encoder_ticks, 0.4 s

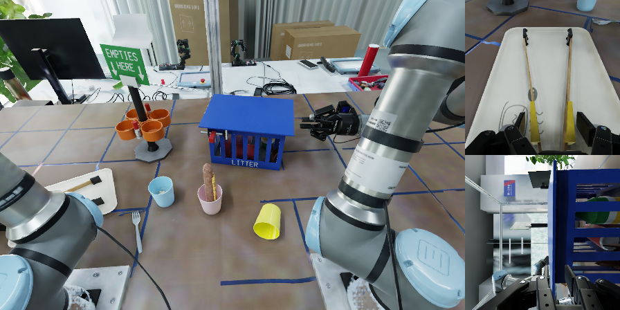R joints 51 -65 108 -44 -30 -91, 491 -295 188, 15 99 0, 0 0 -100, 26. L joints -14 -108 -124 -76 65 152, 312 607 26, 28 -64 -71, -92 -40 -1, 68. Camera -144 -25 651, 73 -3 -68, -6 -100 -2
2632,1314,3278,1547,1710,1009,26,1888,820,636,1179,2787,3775,68

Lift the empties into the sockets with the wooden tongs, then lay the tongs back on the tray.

2632,1314,3278,1547,1710,1009,26,1885,811,633,1190,2786,3771,68
